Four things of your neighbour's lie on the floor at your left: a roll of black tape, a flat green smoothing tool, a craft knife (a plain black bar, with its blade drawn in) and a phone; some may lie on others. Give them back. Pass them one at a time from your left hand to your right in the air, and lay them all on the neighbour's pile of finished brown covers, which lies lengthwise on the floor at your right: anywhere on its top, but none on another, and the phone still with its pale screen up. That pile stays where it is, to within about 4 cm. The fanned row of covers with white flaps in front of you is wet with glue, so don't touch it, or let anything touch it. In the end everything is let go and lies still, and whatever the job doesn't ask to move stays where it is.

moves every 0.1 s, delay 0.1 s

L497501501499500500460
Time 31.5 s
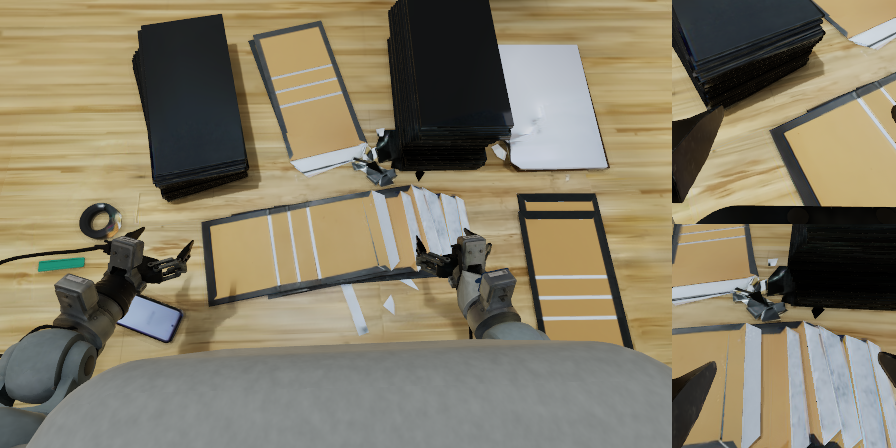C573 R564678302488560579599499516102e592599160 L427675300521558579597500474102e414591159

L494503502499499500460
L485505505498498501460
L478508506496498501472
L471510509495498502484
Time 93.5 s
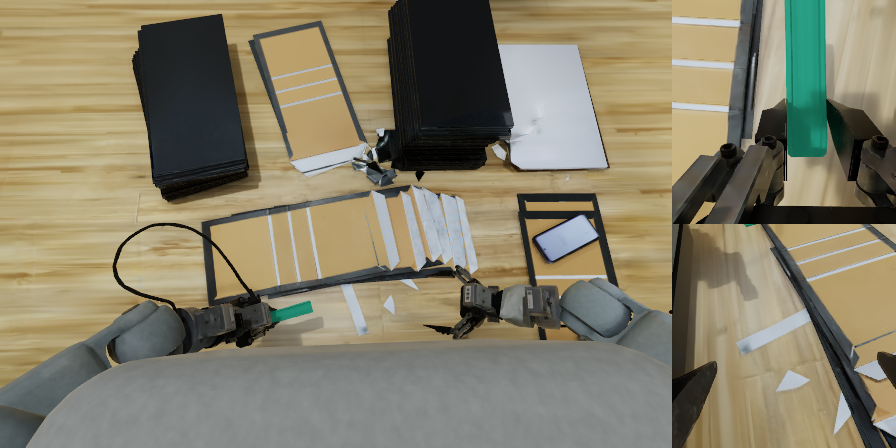C573 R554692266422562508512501599101e641582202 L481702259551585513525500403025e388592194

R476498498501490501500 L539497505500507499490
R475498498501493501500 L539497506500507499490
R475499499500496500500 L539497505500507499490
R476499499 L535498505500506499490
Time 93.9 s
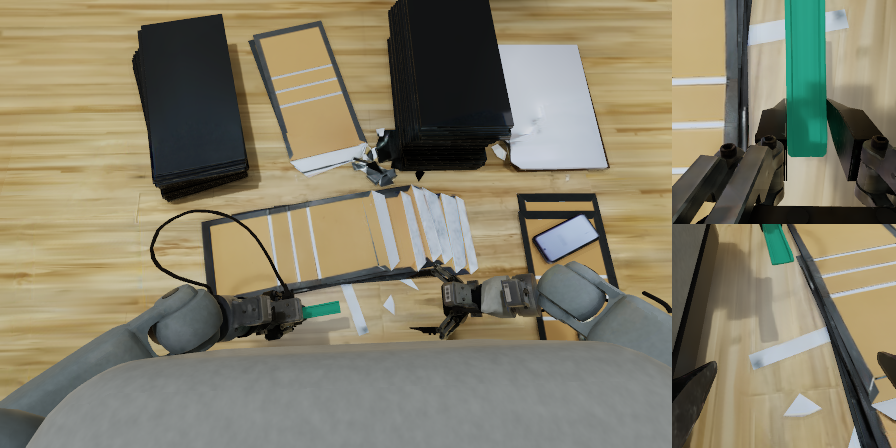C573 R545693265422562499499501600101e638588204 L496701261553585508515500401025e394603198

R479499500 L529498504500505499490
R483499500 L523499503500505499490e517518506
R490499500 L514500501e513512500
R492499500 L511500502
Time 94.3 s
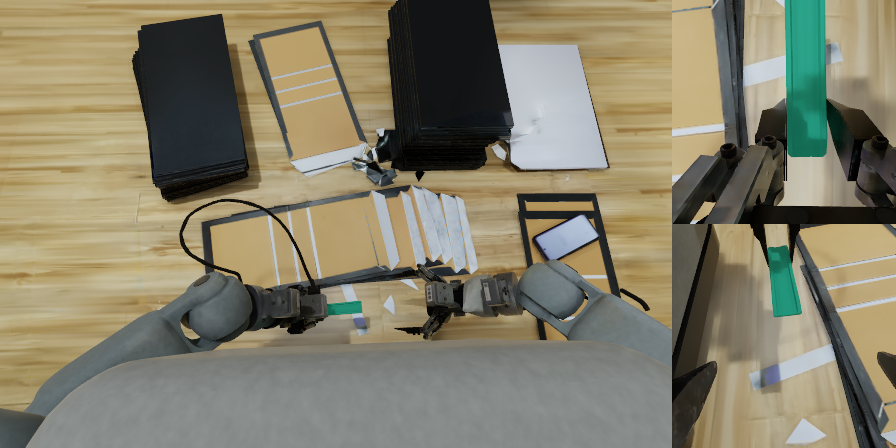C573 R538693264422562498498501600101e636593204 L506701262554584504507500400025e400611202

R492500500 L510500503500502500490
R491499500 L512499502
R493499500 L510500501
R494499501 L508501500500502500490
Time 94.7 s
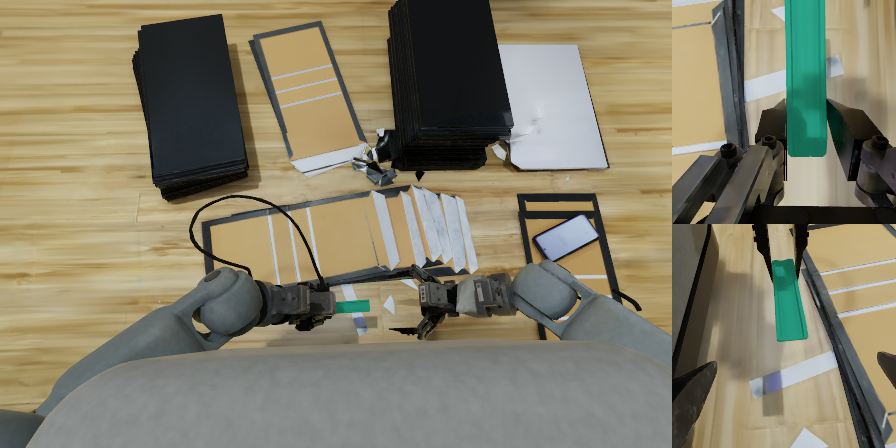C573 R535693264422562498498501600101e635594204 L510701263554584503506500400025e403614204

R495499501 L507501499e510507497
R495499500 L507500501e511508495
R494499500 L508499500499501500490
R495499500 L505500500
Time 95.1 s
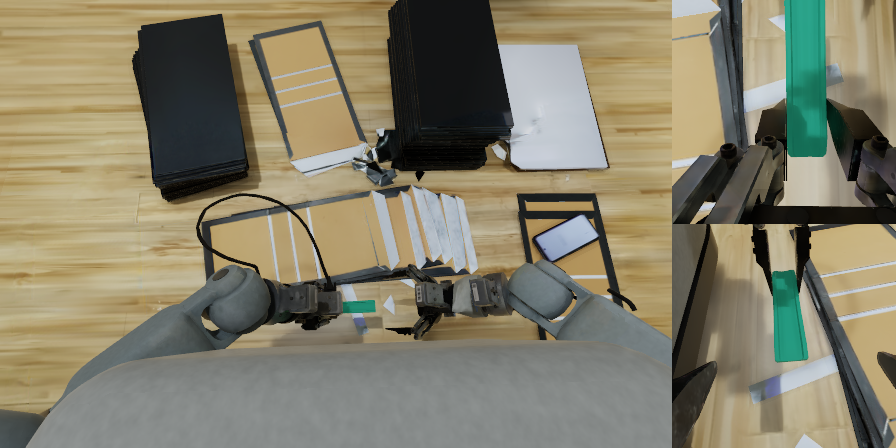C573 R533693264422562498498501600101e634595204 L513701263554584502503500400025e406617203

R497499500 L504500501
L502501499e504502496
Le503501495
hold
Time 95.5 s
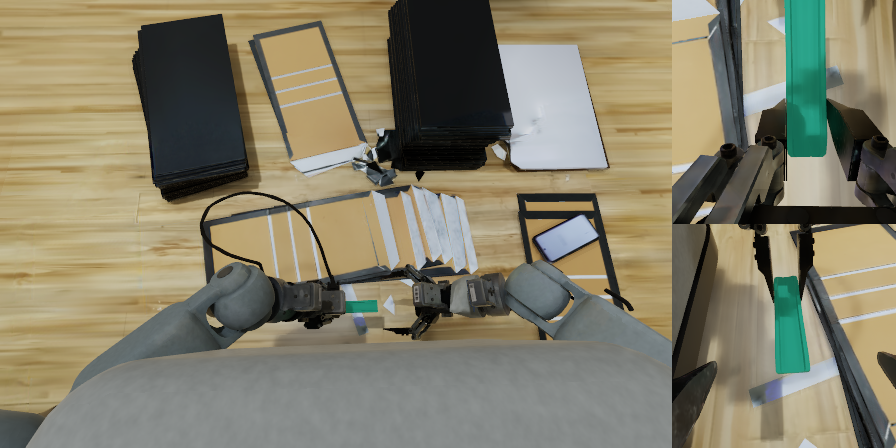C573 R532693264422562498498501600101e634596204 L514700264554584501502500400025e408618204

hold
hold
R495503500500499500460
R491507500500499500460
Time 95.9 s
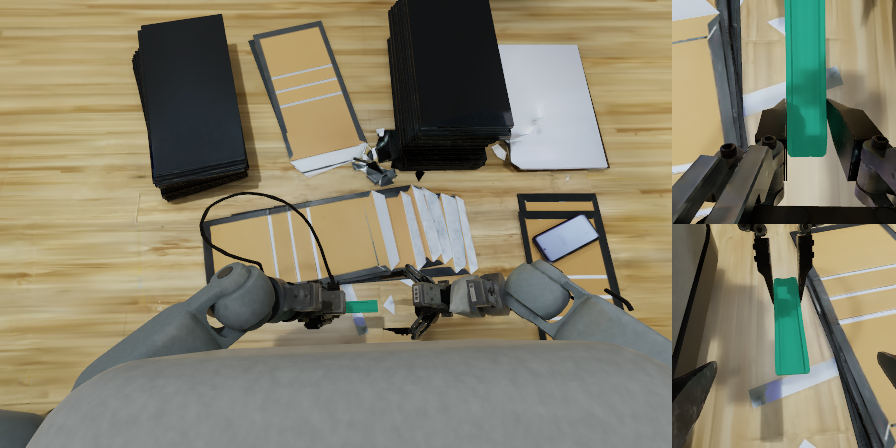C573 R532693264422562498498501600096e633596204 L514701264554584501502500400025e408618204

R488510499500500500461
R489511498500500500480
R489510498500500500491
R492508499
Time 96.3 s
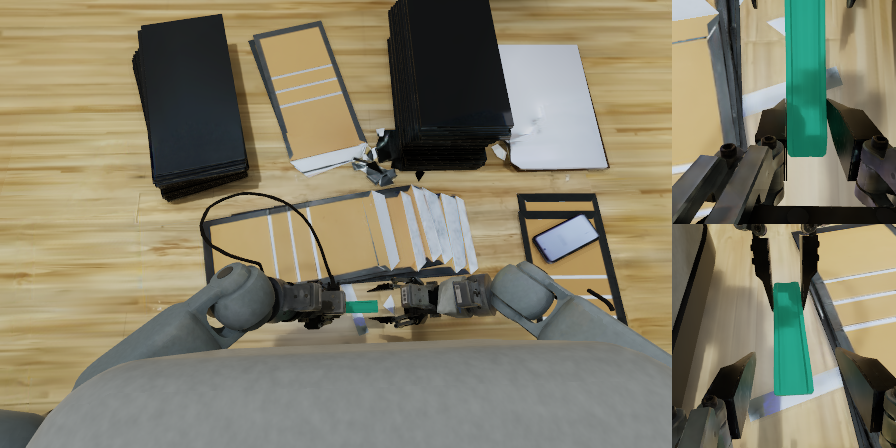C573 R527696264422562498497500600054e630601204 L514701263554584501503500400025e408618203

R494507499
R496505500
R496505500
R496505500
